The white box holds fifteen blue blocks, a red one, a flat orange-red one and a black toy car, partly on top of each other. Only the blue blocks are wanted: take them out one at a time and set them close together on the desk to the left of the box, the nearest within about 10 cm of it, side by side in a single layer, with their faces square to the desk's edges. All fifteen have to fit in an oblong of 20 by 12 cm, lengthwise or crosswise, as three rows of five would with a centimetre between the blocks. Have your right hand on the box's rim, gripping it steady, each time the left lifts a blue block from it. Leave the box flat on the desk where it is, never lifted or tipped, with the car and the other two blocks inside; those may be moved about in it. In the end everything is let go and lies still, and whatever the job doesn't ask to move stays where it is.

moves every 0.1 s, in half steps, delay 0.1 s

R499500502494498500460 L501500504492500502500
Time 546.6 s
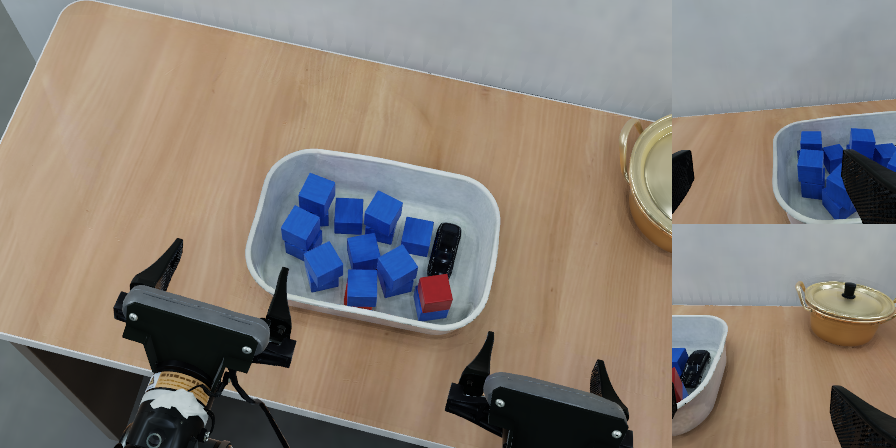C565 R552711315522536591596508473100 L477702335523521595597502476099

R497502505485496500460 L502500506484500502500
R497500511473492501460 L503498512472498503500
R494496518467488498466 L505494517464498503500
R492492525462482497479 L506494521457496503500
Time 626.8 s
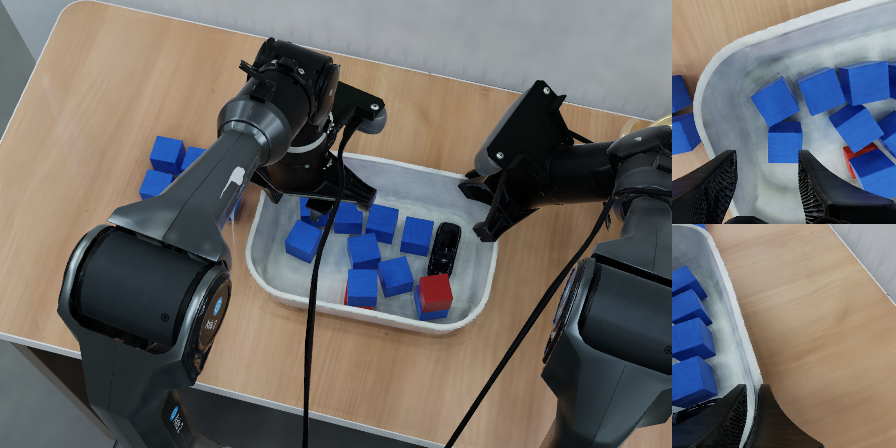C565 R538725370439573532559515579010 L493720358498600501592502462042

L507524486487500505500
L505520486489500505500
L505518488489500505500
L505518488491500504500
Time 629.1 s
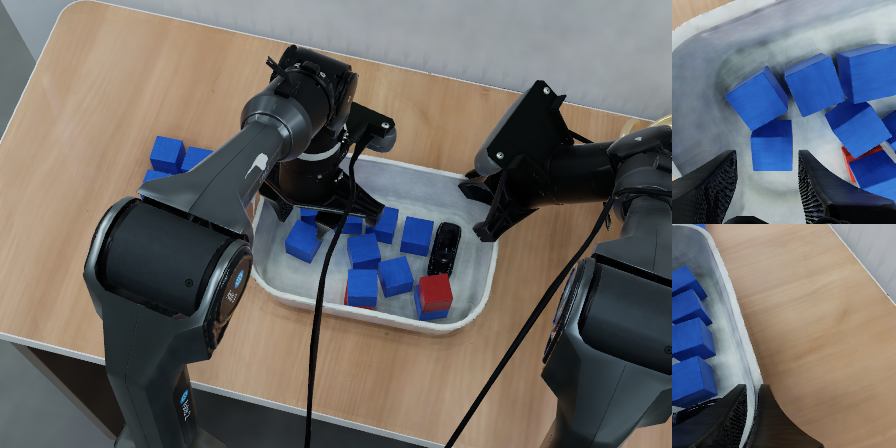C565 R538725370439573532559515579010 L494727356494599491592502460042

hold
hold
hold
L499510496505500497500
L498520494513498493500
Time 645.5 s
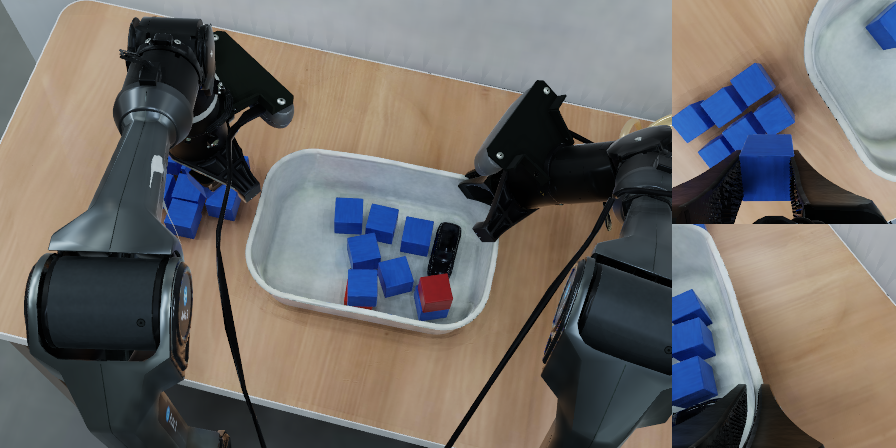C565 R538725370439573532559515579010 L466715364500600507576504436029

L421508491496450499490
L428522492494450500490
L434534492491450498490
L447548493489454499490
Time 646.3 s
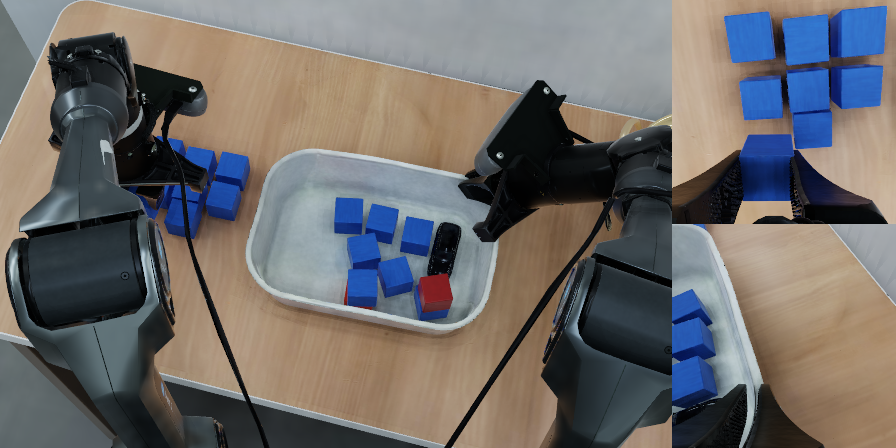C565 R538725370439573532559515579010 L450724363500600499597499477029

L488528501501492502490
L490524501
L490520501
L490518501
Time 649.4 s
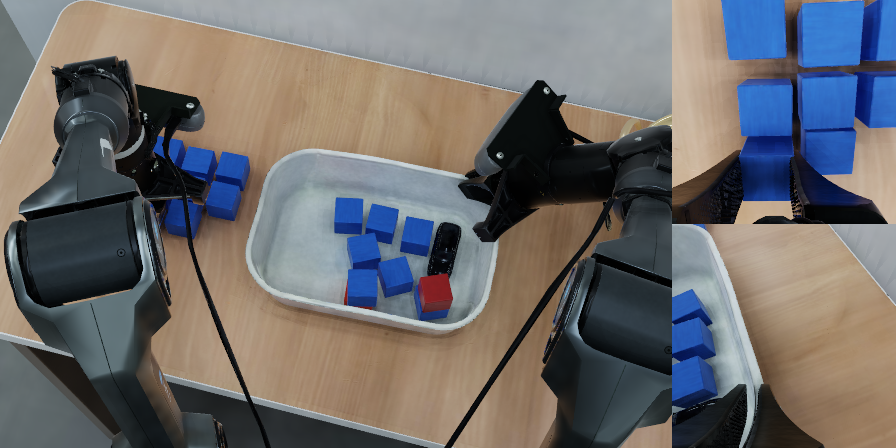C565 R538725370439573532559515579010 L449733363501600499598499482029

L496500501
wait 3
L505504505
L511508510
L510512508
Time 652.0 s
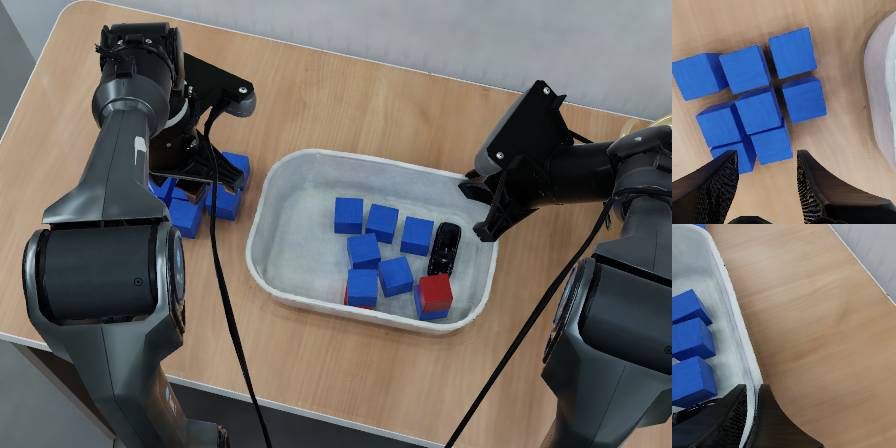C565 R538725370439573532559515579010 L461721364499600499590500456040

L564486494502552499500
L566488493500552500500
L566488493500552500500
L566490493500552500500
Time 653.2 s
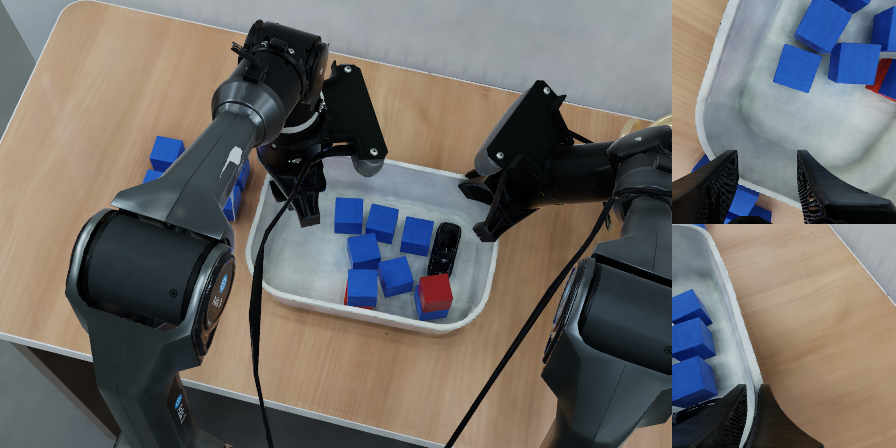C565 R538725370439573532559515579010 L491720362500600501530501404040

L552510493496540501500
L542510495496532499500
L528506497498520499500
L522508498499514498500
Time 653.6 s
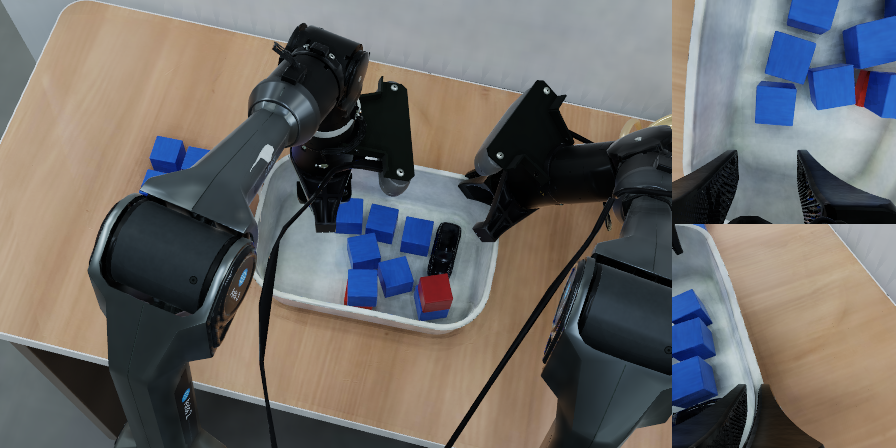C565 R538725370439573532559515579010 L497722362499600499510499401040

L520510499499510498500
L520514499499510498500
L518516497499508498500
L518516497499508498500
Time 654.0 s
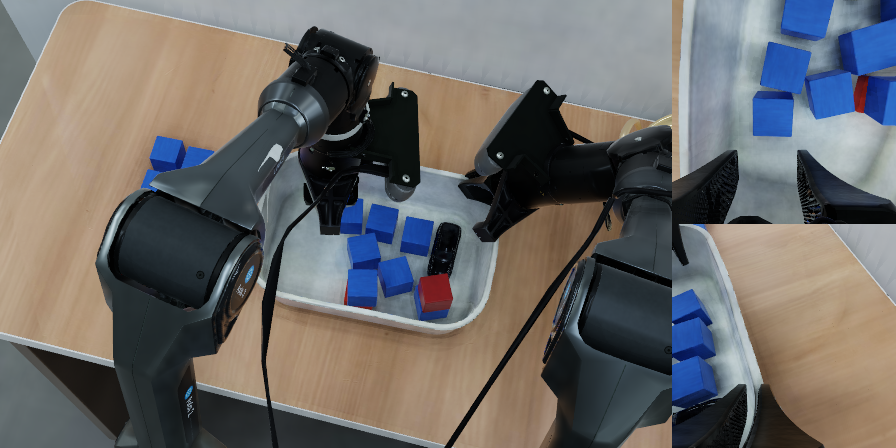C565 R538725370439573532559515579010 L499724362499600499506499400040

L517518495498508499500
L515516494498508499500
L513510493498506499500
L509506494
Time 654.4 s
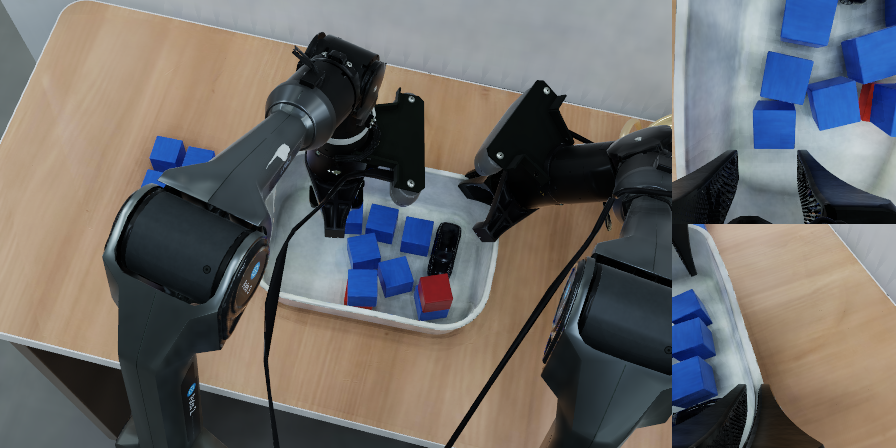C565 R538725370439573532559515579010 L501726362499600499504499400040

L509504494
L509504494
L507504494
L507504494
L507504494
L507504494
L507502494
L507502494
L505500497
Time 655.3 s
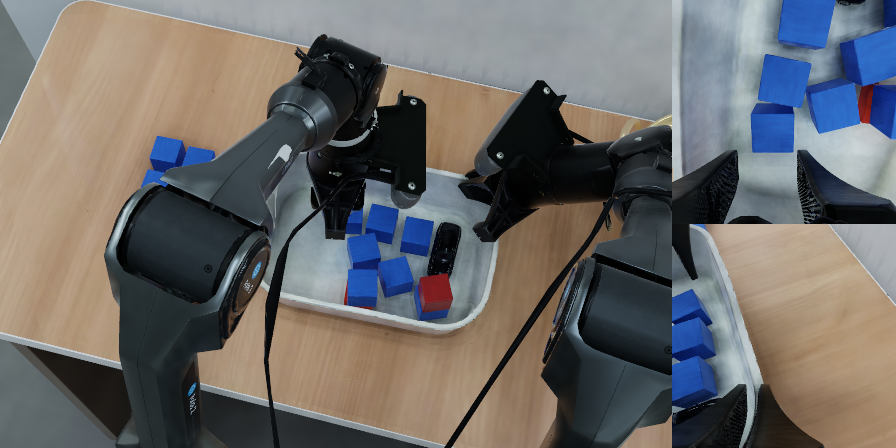C565 R538725370439573532559515579010 L501727362500600499503499400040

L503502497
L503500497
L503500497
L503500497
L503500497
L503500497
L503500497
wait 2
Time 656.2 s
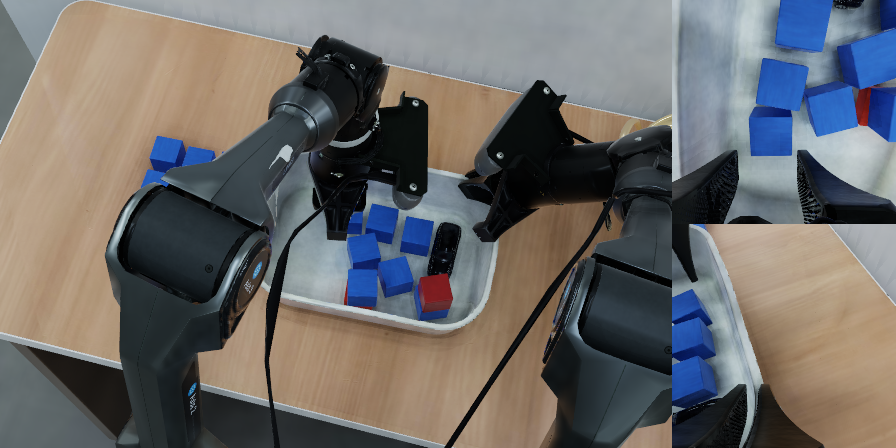C565 R538725370439573532559515579010 L502727361500600499502499400040

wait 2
L499514498
L499526498
L499538498
L502542501
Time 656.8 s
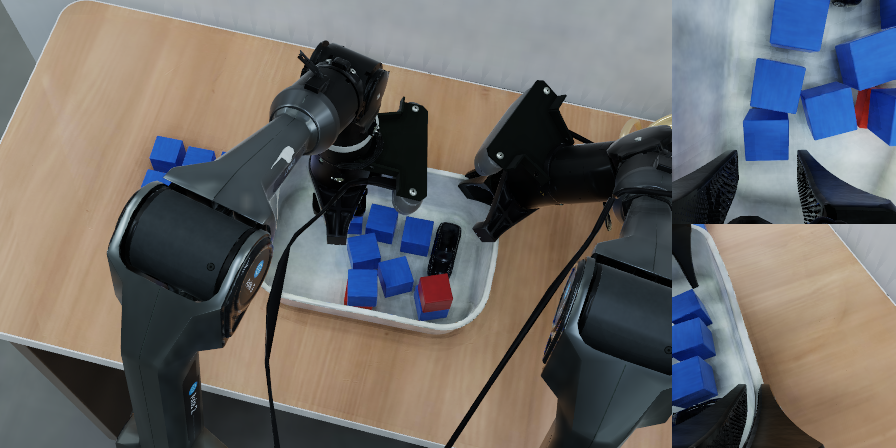C565 R538725370439573532559515579010 L502729361500600498502498400040

L502534501
L501524504
L501512504
L501504504
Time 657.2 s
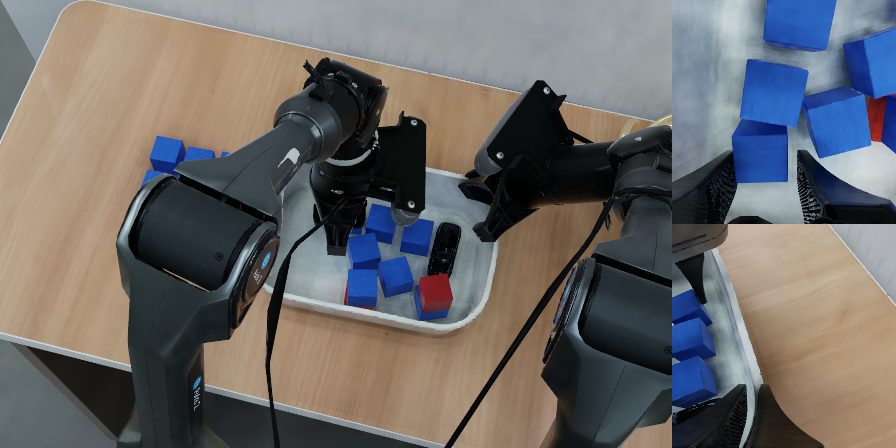C565 R538725370439573532559515579010 L502734360500600498501498400040

L501502502500498500460
L501500502500498500460
L501500502500498500472
L501500502500498500472
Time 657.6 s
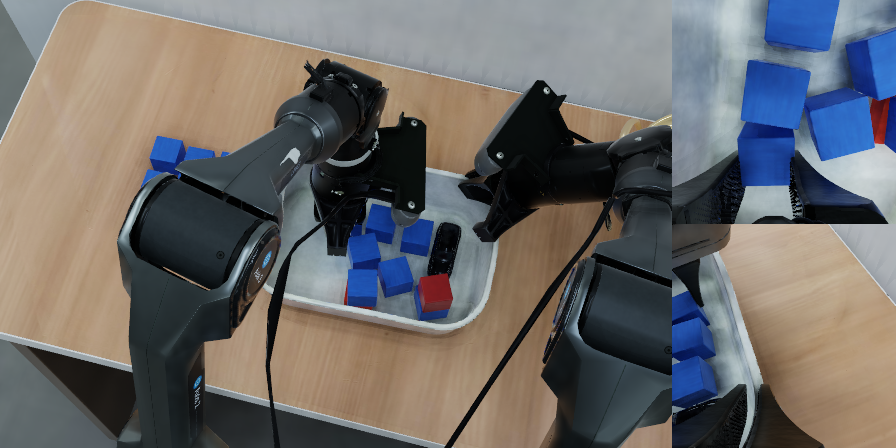C565 R538725370439573532559515579010 L502735361500600498501498400029

L501500502502498499472
L499474502502496499490
L499448502502494499490
L495428503504480499490
L490416503508468498490
L482420501507456496490
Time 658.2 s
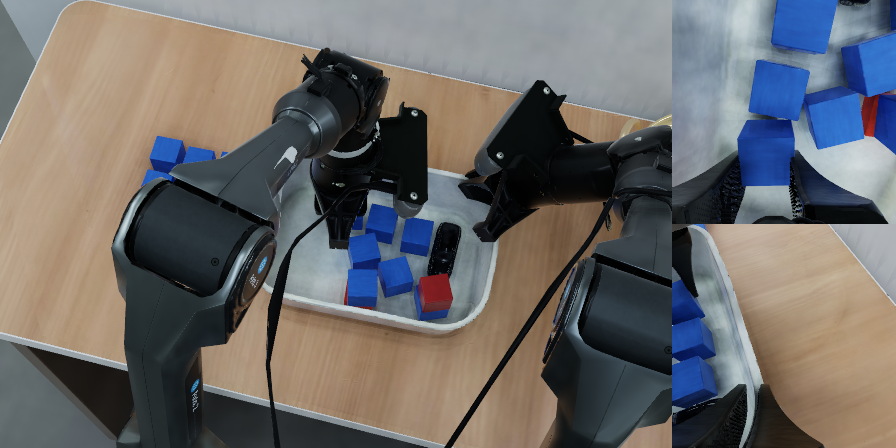C565 R538725370439573532559515579010 L502729361500600498506498400029

L473428499507452496490
L460436498509448496490
L454442497509446496490
L447452495507446496490
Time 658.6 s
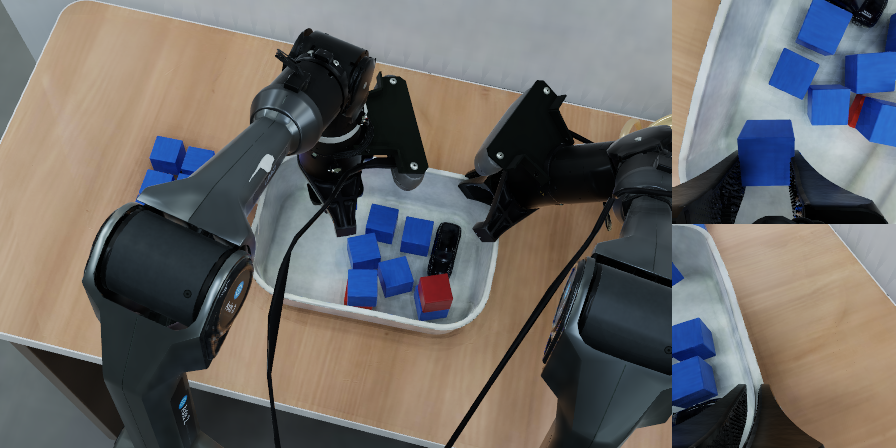C565 R538725370439573532559515579010 L499720361502600503529502404029

L440464491505448497490
L435474488503448497490
L433480488503448497490
L433486488501446498490
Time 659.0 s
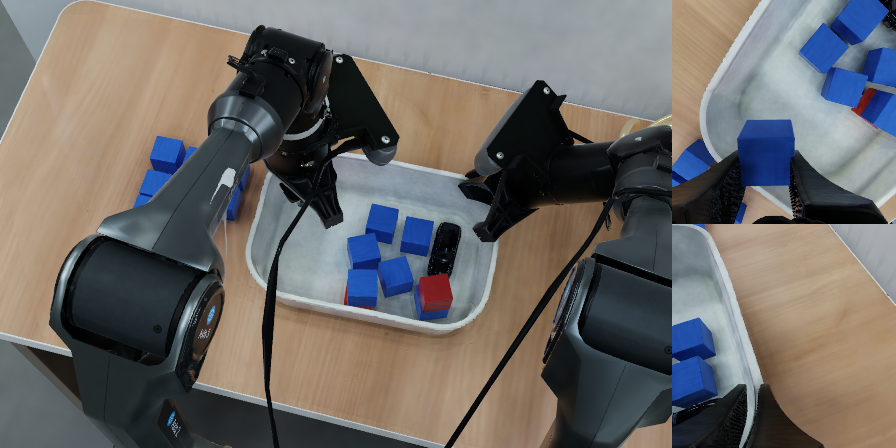C565 R538725370439573532559515579010 L491715360503600506554504416029

L435490488500446500490
L435496488498448501490
L435500488498448501490
L435508488496448501490
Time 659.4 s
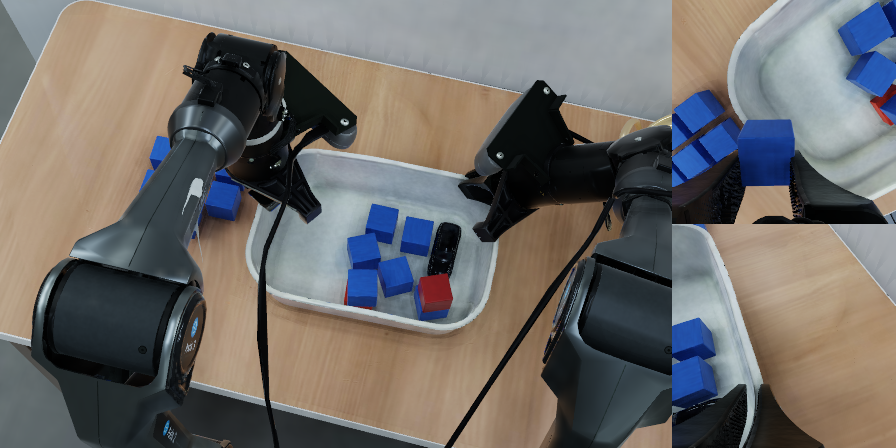C565 R538725370439573532559515579010 L482715359502600506575503434029

L437514489496448501490
L444524492496448501490
L450532492496448501490
L460540498496452501490
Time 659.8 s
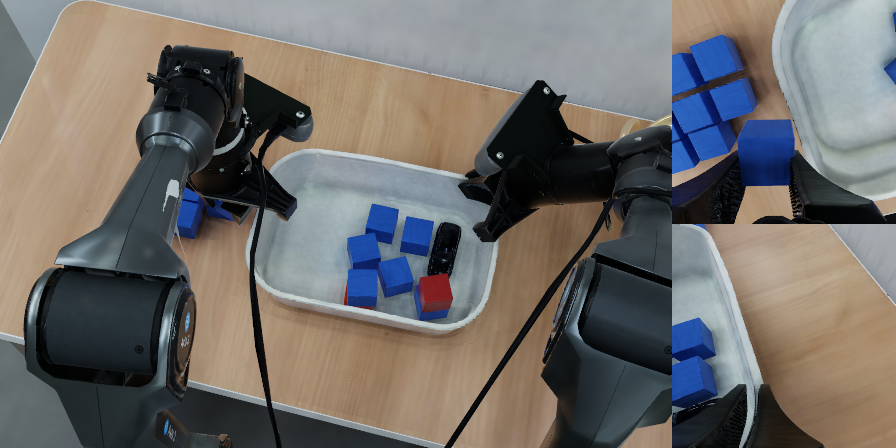C565 R538725370439573532559515579010 L473718356500600501590500457029

L469546502496456501490
L478538504499468502490
L485534504501478502490
L489528505502488501490
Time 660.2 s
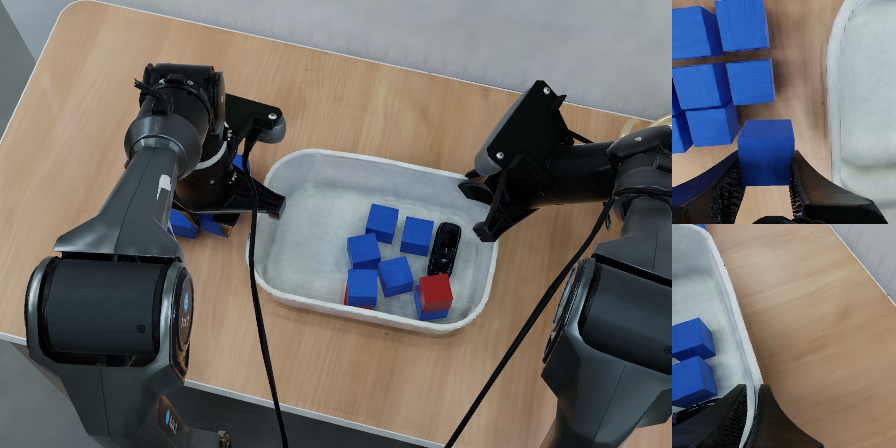C565 R538725370439573532559515579010 L469725356500600498597500476029

L491526504502492501490
L491522504502492501490
L491520504502492501490
L491518504502494501490
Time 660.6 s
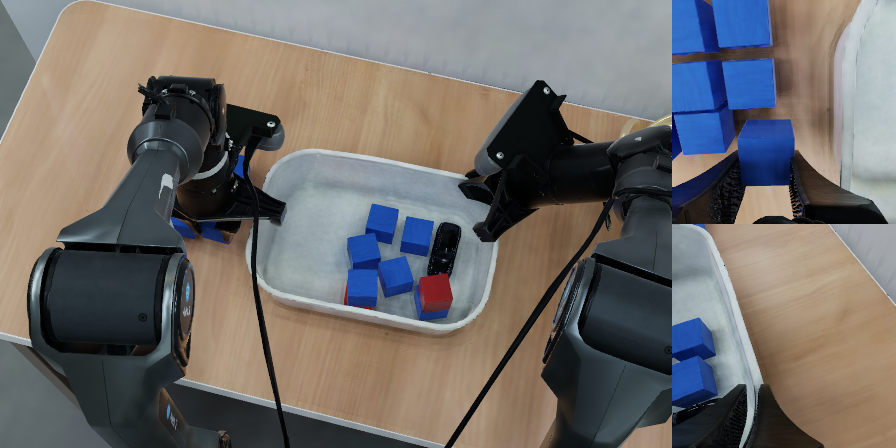C565 R538725370439573532559515579010 L469729355500600498598500479029

L491518506501494502490
L493518504501494502490
L493512504501494502490
L493506504
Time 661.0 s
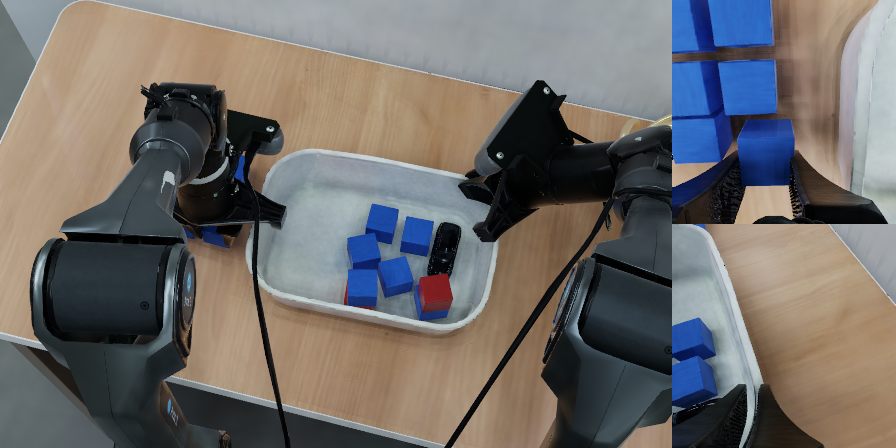C565 R538725370439573532559515579010 L469732356500600498598500480029

L491502504
L491500504
L493500504
L493500504
L493500504
L493500504
L491500504
L493500504
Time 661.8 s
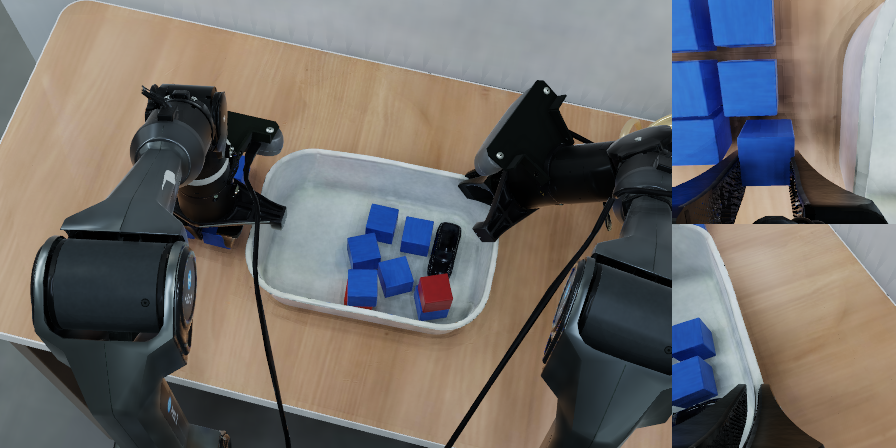C565 R538725370439573532559515579010 L469733356500600498598500482029

L494500502
L496500501
L496500501
L496500501
L496500501
L496500501
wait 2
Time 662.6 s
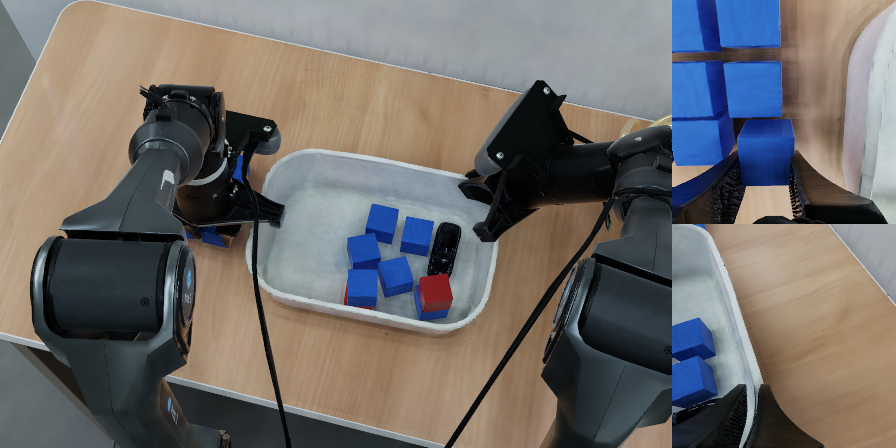C565 R538725370439573532559515579010 L469733356500600498598500483029

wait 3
L495504503
L491510506
L493514506
L497514503
L498510501502502499514
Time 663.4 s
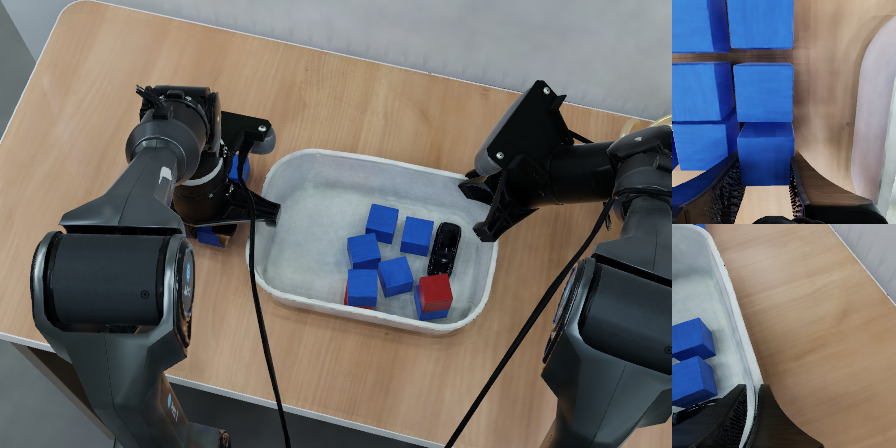C565 R538725370439573532559515579010 L467734357499600498599500484029

L500506500500502500506
hold
hold
hold
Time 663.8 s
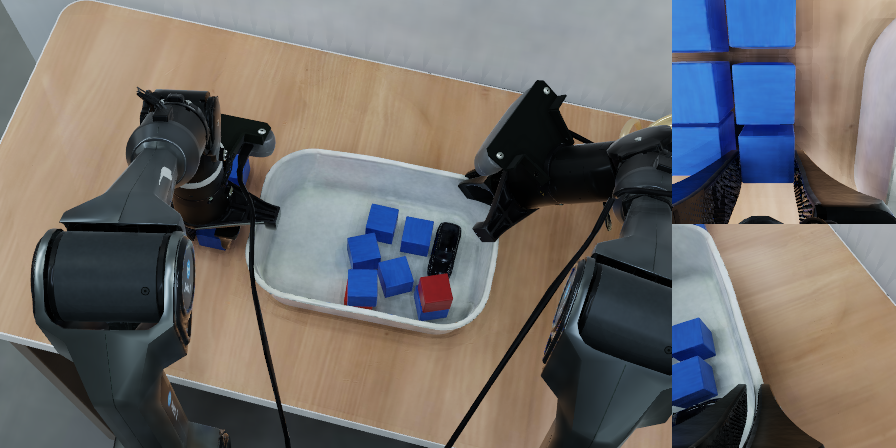C565 R538725370439573532559515579010 L467735357499600499599500484035

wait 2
L501476502
L501454502
L501430502
L501414498
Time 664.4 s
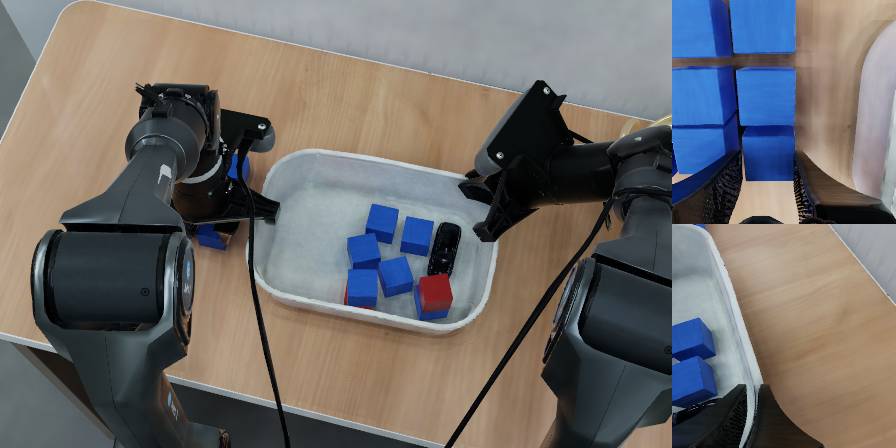C565 R538725370439573532559515579010 L467733357499600499599500484035

L522424496500492500506
L540442496499484498506
L557462496499470496500
L561472495499460496500
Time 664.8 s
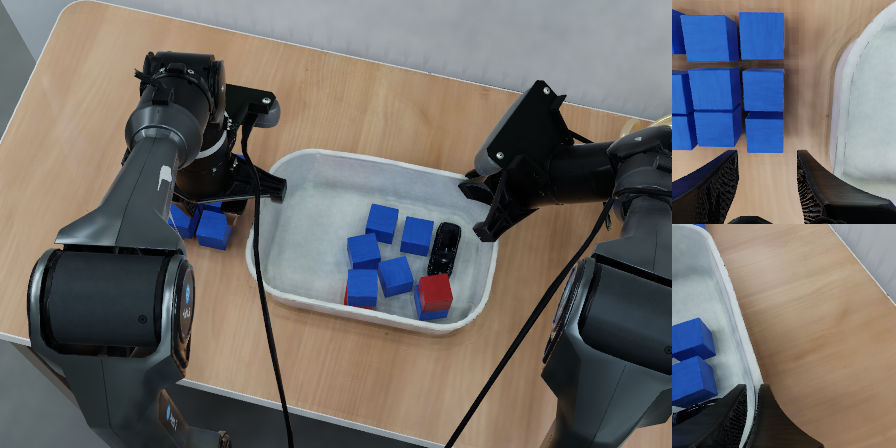C565 R538725370439573532559515579010 L470723358499600498599501487040

L563478496500452494500
L563482496500448494500
L563484496500448492500
L563486496498448492500
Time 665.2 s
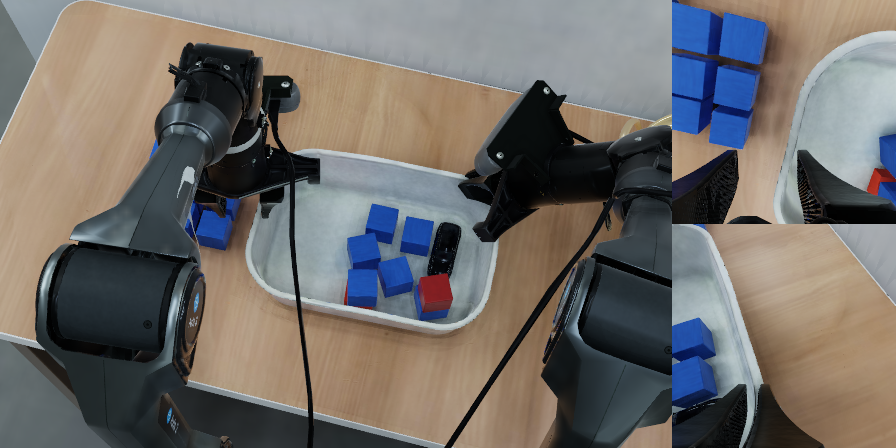C565 R538725370439573532559515579010 L479721359500600499599500511040

L565490496497448490500
L565492496496448491500
L565496496494448491500
L563496496494448491500
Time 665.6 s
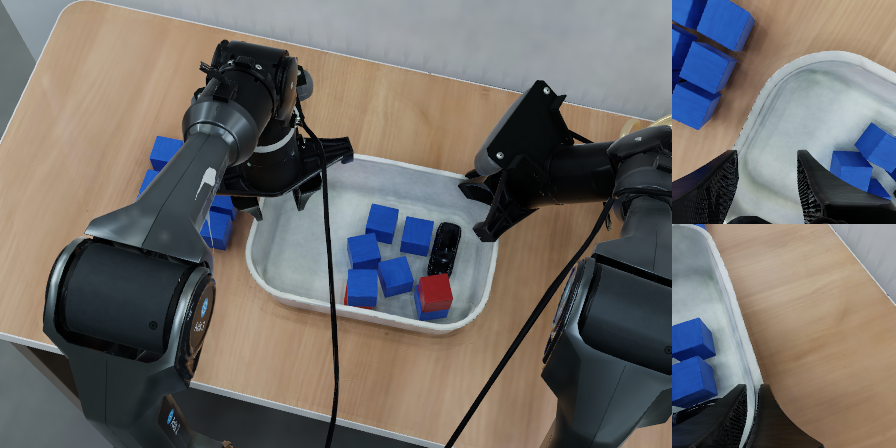C565 R538725370439573532559515579010 L488720359503600499593498538040

L563496496492448492500
L563496496492448492500
L563494496492448492500
L564494494490448492500
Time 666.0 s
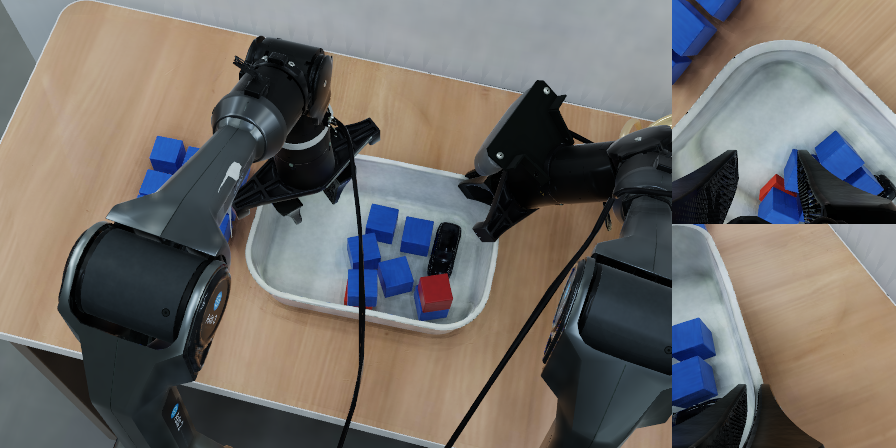C565 R538725370439573532559515579010 L497720360506600498579496561040

L564496492490448492500
L562496492488448495500
L562498492488450495500
L562498492489450497500
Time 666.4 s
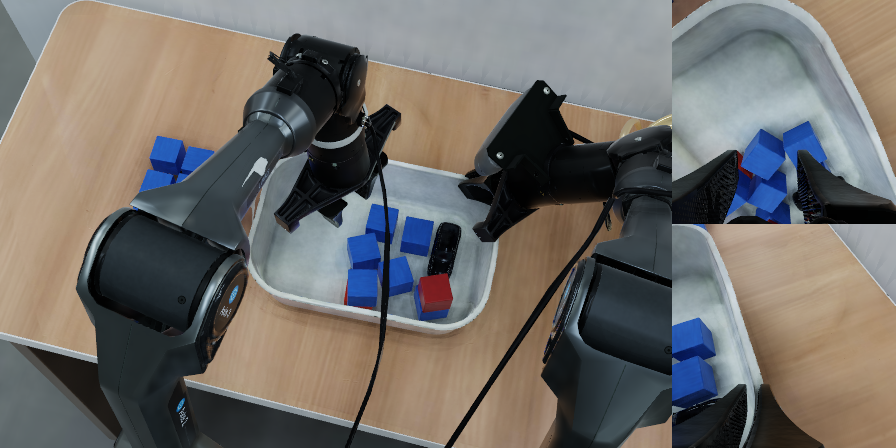C565 R538725370439573532559515579010 L505720360509600497559497581040

L562500490489450497500
L562502492489448497500
L558506493491452496500
L552508495493460496500
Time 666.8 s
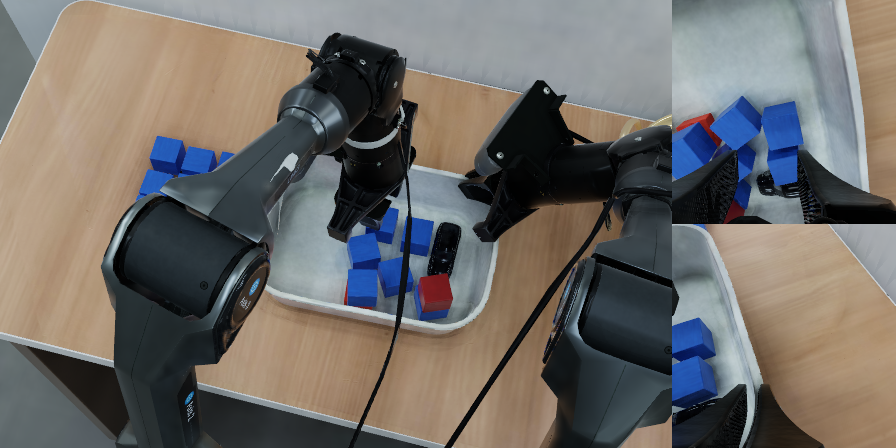C565 R538725370439573532559515579010 L514721360510599495536501593040

L546508494495468495500
L536510497497476495500
L531510498499484496500
L525510500499490496500
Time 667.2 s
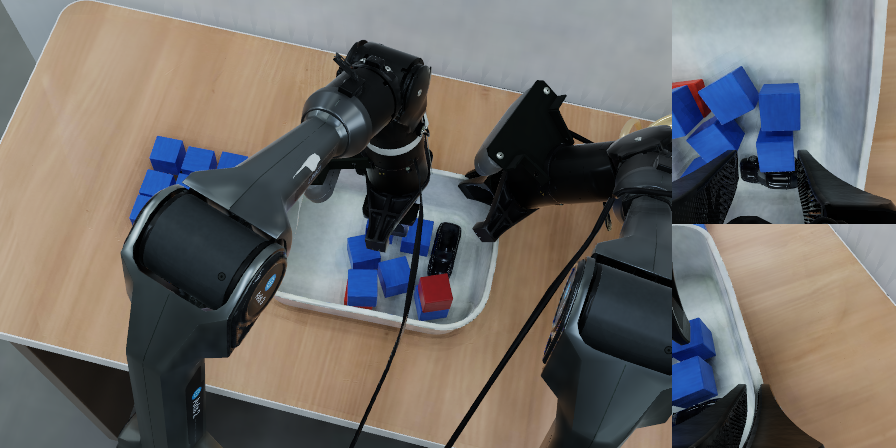C565 R538725370439573532559515579010 L519723360511599494520504598040

L522512496499492496500
L520512497499492496500
L519512495499492496500
L517512494497494497500
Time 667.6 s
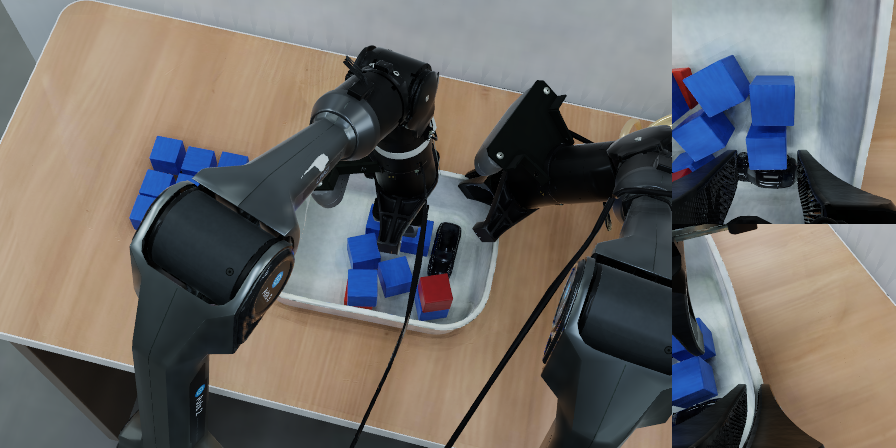C565 R538725370439573532559515579010 L521725360512599495517503599040

L512508491498494499500
L508504492
L508500492
L506500492
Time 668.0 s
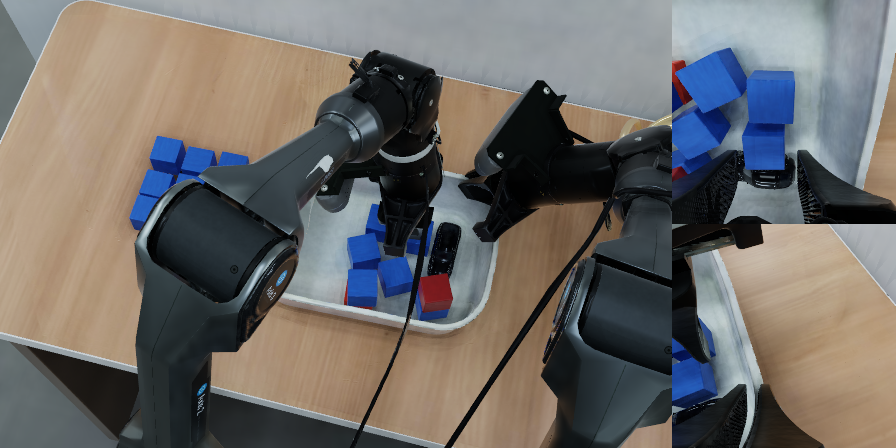C565 R538725370439573532559515579010 L522727360513599495515503599040

L506500492
L504500493
L504500493
L504500493
L504500493
L504500493
L505500495
L505500497
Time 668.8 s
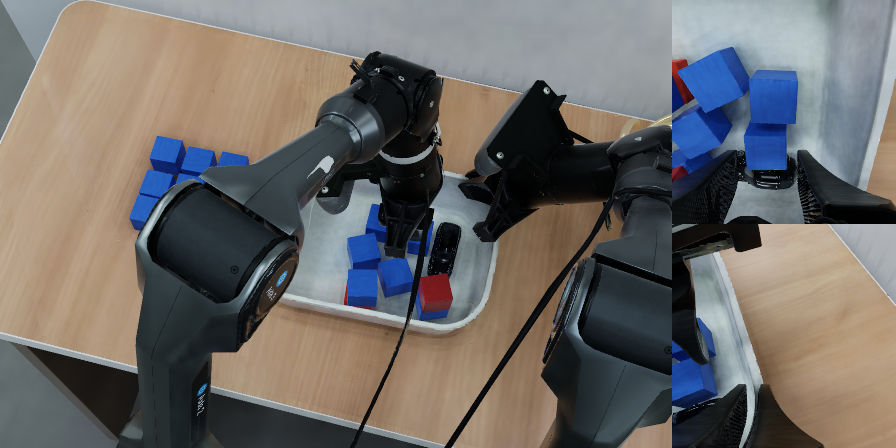C565 R538725370439573532559515579010 L522727360513599495514504599040

L503498497
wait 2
L501512498498502499500
L503526495
L503538497
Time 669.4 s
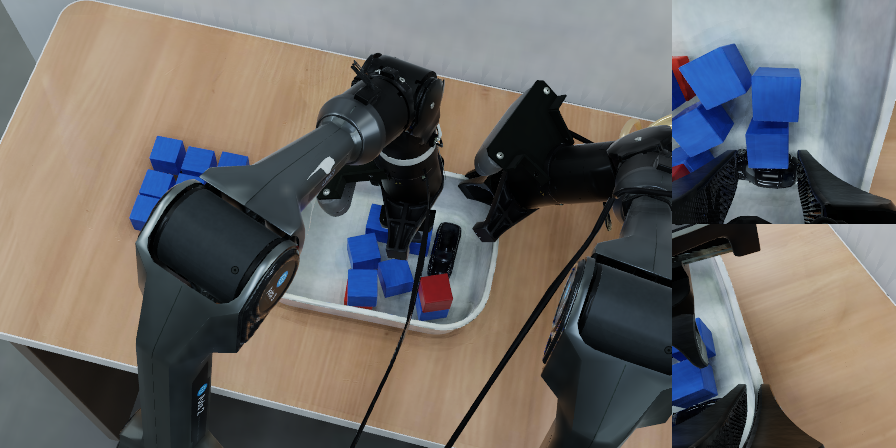C565 R538725370439573532559515579010 L522728359513599494514504599040

L504544499
L504536499
L504528499
L502516499
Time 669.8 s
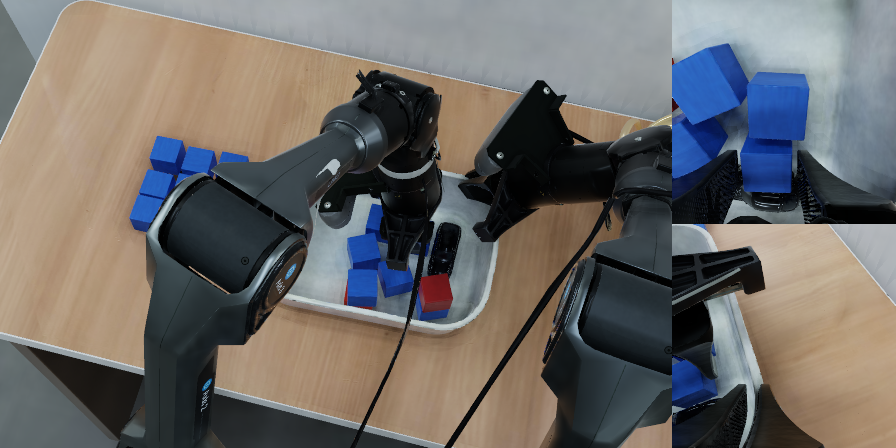C565 R538725370439573532559515579010 L523734359513599493513505599040

L502508499
L502502499500504500460
L502502499500504500460
L500502500500504500472
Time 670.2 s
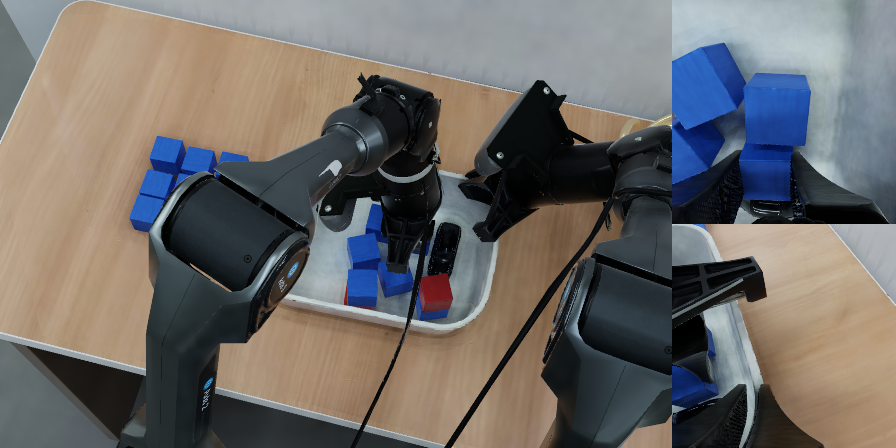C565 R538725370439573532559515579010 L523735359513599494513505599029

L500502500500504500472
L500502500500502500472
L500476500503504497490
L500450500507504494490
L488422501511516493490
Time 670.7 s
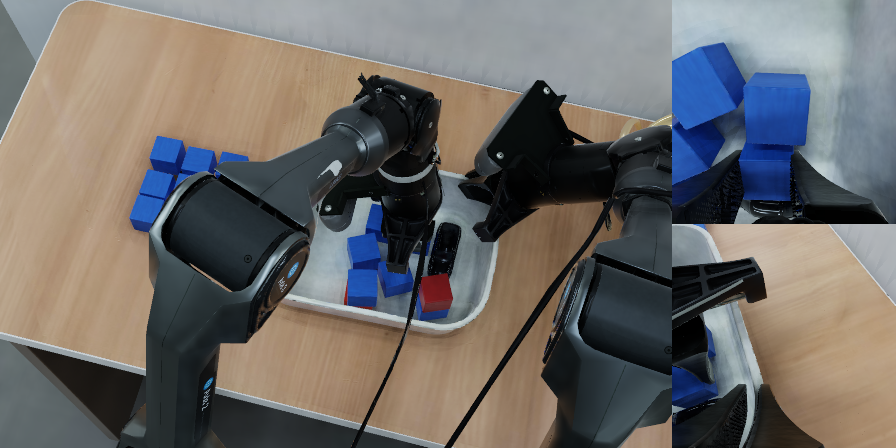C565 R538725370439573532559515579010 L523734359514599494514504599029

L477402500513526493490
L459408500511540495490
L447420501511546495490
L434440499512550497490
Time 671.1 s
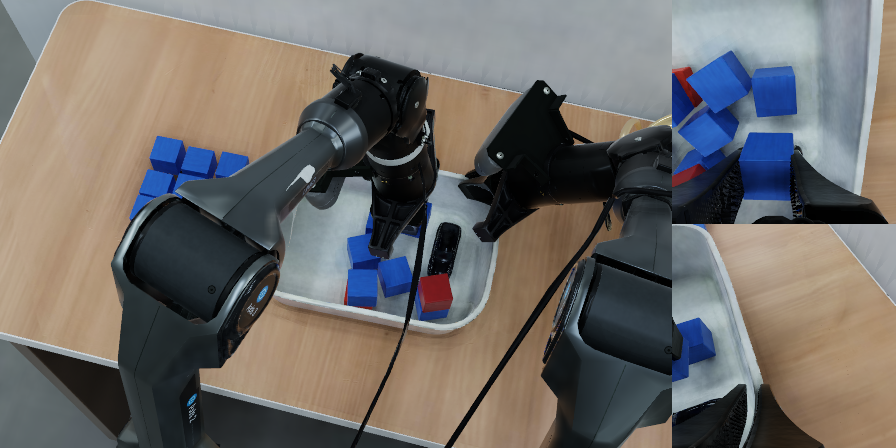C565 R538725370439573532559515579010 L520722359517598498528497596029

L429452498512550499490
L424466495513550501490
L421478491513552503490
L417486490514552505490
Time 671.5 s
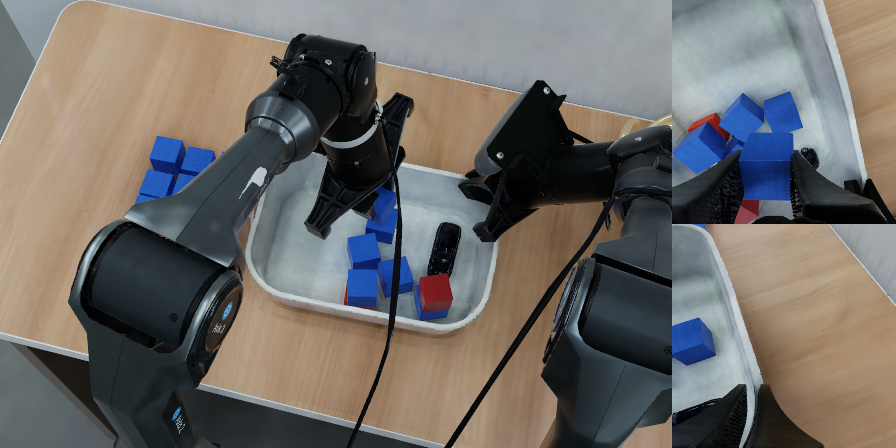C565 R538725370439573532559515579010 L510715359518598499551491585029

L416490493514552507490
L414492493515550509490
L414494493515550511490
L414494493516550512490
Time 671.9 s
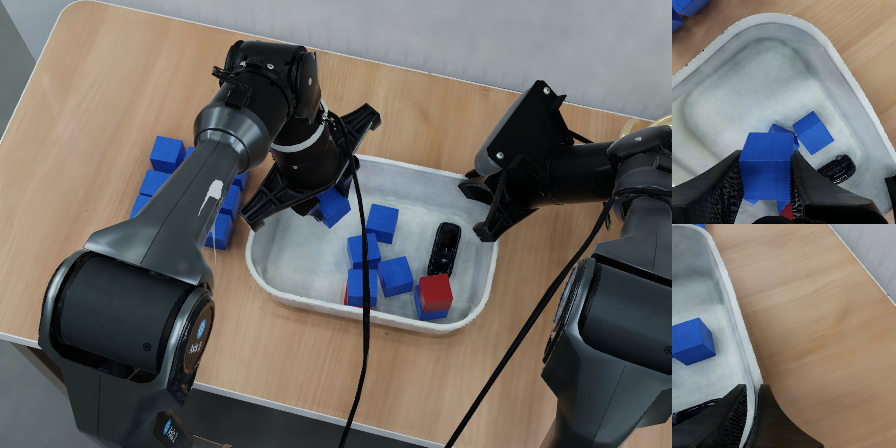C565 R538725370439573532559515579010 L498714358517598501572487568029

L414494493514552515490
L414494493513550517490
L414492493513550517490
L414494493509550520490
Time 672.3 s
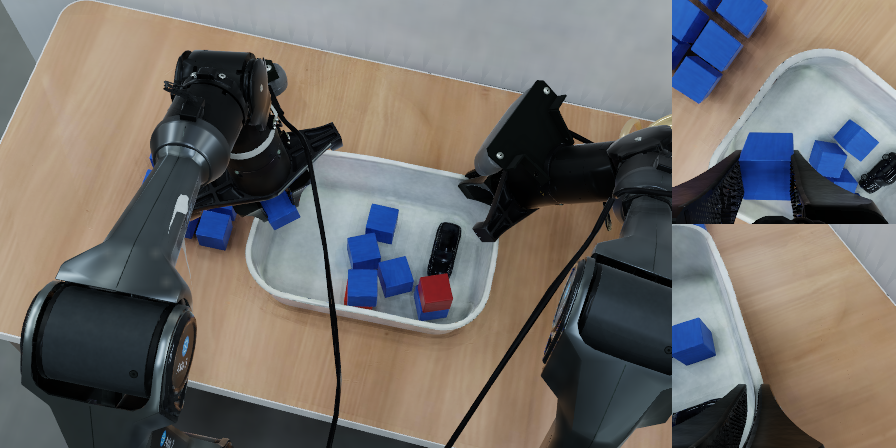C565 R538725370439573532559515579010 L485714357512599505588487546029

L414496493507550521490
L413502491504550522490
L415506491499550521490
L417516490495550520490
